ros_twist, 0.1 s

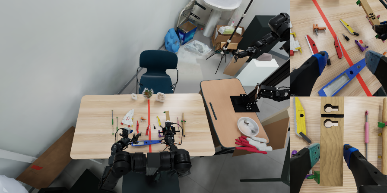R 306 -178 87, 70 -15 -69, -2 -98 19, 32. L 241 98 191, 67 -59 -46, -49 -81 32, 57. Camera -97 46 1329, 49 -3 -87, -4 -100 1

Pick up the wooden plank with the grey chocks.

right_twist: {linear: {x: 0.007, y: 0.084, z: 0.034}, angular: {x: -0.46, y: -0.33, z: 0.36}}
right_gripper: {position: 0.000}
left_twist: {linear: {x: 0.060, y: -0.045, z: 0.000}, angular: {x: -0.36, y: 0.58, z: 0.11}}
left_gripper: {position: 0.056}
